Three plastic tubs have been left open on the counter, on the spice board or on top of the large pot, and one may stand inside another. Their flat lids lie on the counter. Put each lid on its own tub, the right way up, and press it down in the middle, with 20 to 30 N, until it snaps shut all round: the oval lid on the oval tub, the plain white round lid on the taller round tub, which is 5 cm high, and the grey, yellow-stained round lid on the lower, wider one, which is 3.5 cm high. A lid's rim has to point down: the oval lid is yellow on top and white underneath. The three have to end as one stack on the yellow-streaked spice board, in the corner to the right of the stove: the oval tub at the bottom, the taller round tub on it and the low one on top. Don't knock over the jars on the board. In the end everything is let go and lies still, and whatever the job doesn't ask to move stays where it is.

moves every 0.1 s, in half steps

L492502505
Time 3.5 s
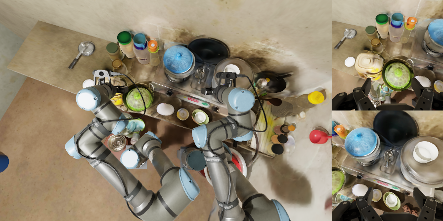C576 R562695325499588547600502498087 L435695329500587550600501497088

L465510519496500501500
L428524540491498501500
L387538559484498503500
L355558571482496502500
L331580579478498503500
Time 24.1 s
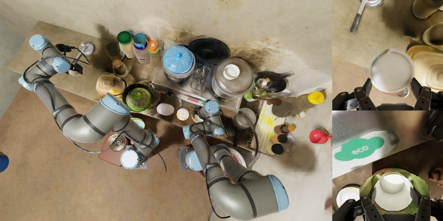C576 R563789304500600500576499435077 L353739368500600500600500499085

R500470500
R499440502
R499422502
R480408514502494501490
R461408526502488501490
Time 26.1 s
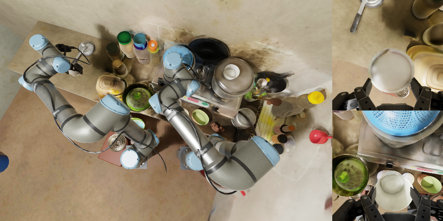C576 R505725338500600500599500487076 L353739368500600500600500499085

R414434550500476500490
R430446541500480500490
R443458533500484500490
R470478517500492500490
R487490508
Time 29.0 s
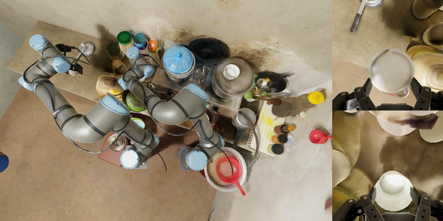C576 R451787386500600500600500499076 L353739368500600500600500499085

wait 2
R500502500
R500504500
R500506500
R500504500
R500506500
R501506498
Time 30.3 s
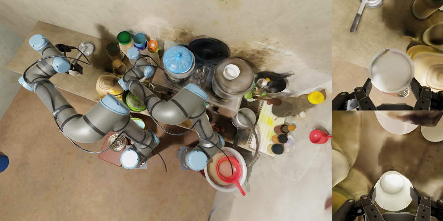C576 R451789386500600500600500499076 L353739368500600500600500499085

R500504500
hold
R502504501
R502504501
R502504501
R500504500
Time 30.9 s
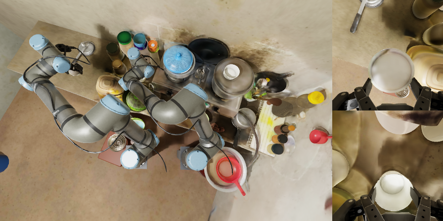C576 R451790386500600500600500499076 L353739368500600500600500499085

R503504499
R503504499
R500500500
hold
R500498500
hold
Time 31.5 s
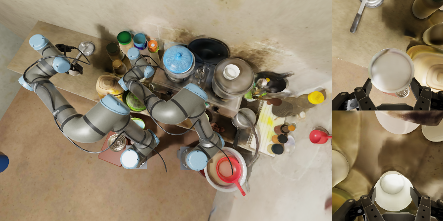C576 R451790386500600500600500499076 L353739368500600500600500499085

hold
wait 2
R500498500500500500514
R500498500500500500511
R500498500500500500511
hold
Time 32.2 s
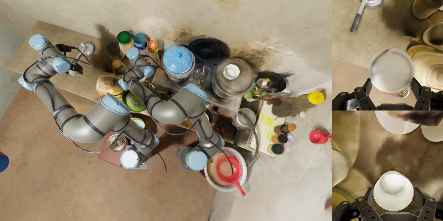C576 R451790386500600500600500499087 L353739368500600500600500499085

R500496500
R500494500
R500478500
R500464500
R503438497502496501500
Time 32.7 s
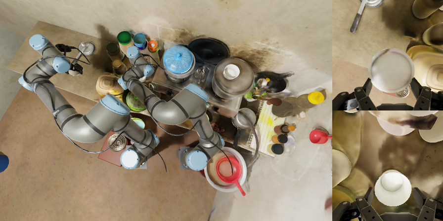C576 R451785386500600500600500499087 L353739368500600500600500499085

R507424492502494501500
R527416465500480500500
R545420442500468500500
R560424424500460500500
R560426424500460500500
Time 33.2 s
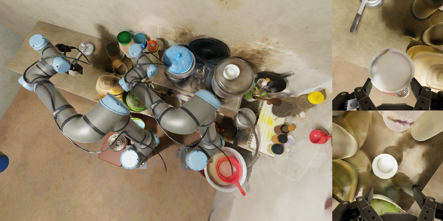C576 R460767375500600500598500520087 L353739368500600500600500499085

R562428422500460500500
R562430422500460500500
R563430421500460500500
R562430422500462500500
R563432421500462500500
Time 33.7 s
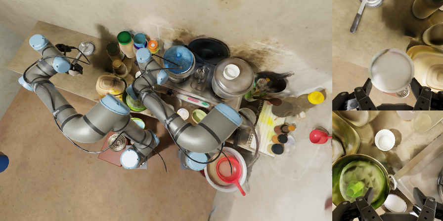C576 R474751357500600500587500549087 L353739368500600500600500499085

R563432421500462500500
R563434421500460500500
R563432421500460500500
R552444434501466498500
R542456447501474498500
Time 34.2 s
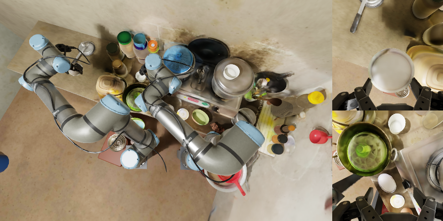C576 R487736340500600500569500572087 L353739368500600500600500499085

R522480474500486500500
R510492489
hold
hold
hold
R515506499
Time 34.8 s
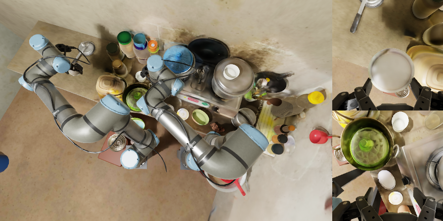C576 R489735338500600500566500575087 L353739368500600500600500499085

R555518496
R608536488
R658556474
R691574454
R710588431
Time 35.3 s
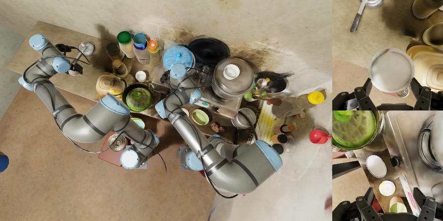C576 R515744334500600500566500575087 L353739368500600500600500499085

R714600407
R703608386
R680610374
R649606369
R616594378
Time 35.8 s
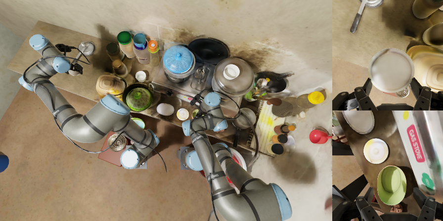C576 R562771305500600500566500575087 L353739368500600500600500499085

R582574402
R548546439
R520520473
R505504493
hold
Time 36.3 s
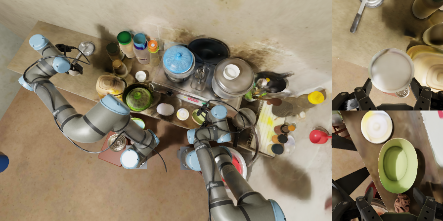C576 R570779294500600500566500575087 L353739368500600500600500499085

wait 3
R502506505
R504512508
R505516510500498500500
R505516510
R505516510
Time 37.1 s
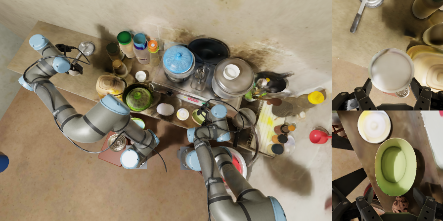C576 R571781296500600500565500576087 L353739368500600500600500499085

R505518510500498500500
R502516505
R501514503
R500510500
R499510502
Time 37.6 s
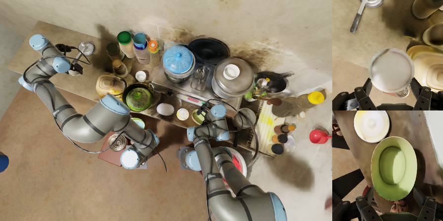C576 R572785297500600500564500577087 L353739368500600500600500499085

R500510500
R500512500
R500512500
R499512502
R497508503
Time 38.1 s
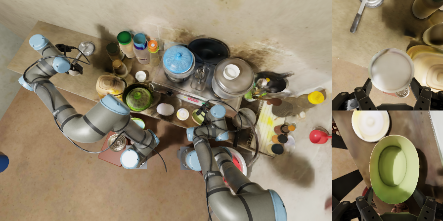C576 R571787297500600500564500577087 L353739368500600500600500499085

R496504505
R494502506
R494502506
R491502507
R493500508
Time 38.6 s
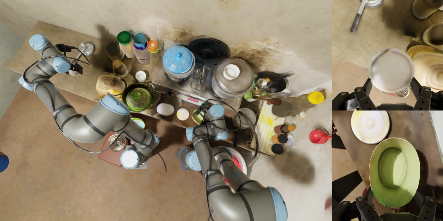C576 R570788298500600500564500577087 L353739368500600500600500499085

R494500506500500500474
R497500503500500500474
R497500501500500500475
R501494498500500500476
R499498502500500500476
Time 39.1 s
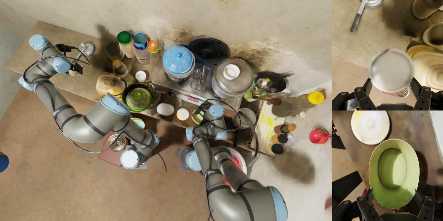C576 R570788298500600500564500576085 L353739368500600500600500499085

R501494498
hold
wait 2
R499484504
R499468502
R499438502
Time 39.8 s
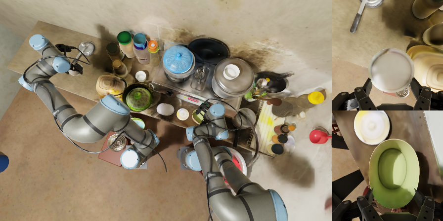C576 R570783298500600499564501576085 L353739368500600500600500499085

R500420500
R509400499502506501490
R519394494500512500490
R550402486500526500490
R574416478500536500490
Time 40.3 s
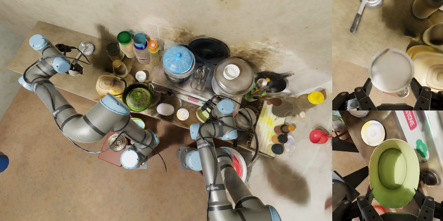C576 R576762296500600499572501569085 L353739368500600500600500499085

R593426472502546501490
R593428472500546500490
R593430472500546500490
R593432472500544500490
R596430471500544500490
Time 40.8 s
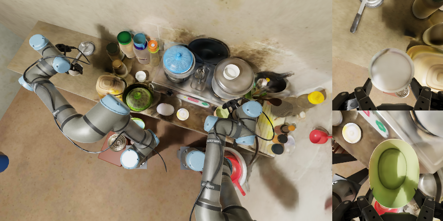C576 R595747290500600500591500542085 L353739368500600500600500499085

R596430471500544500490
R596432471500546500490
R596432471500546500490
R596434471500546500490
R595434473500544500490
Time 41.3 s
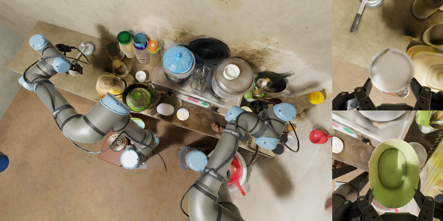C576 R617731283500600500600500508085 L353739368500600500600500499085

R578446477500538500490
R564456481500530500490
R532478488500516500490
R514490497500506500490
hold
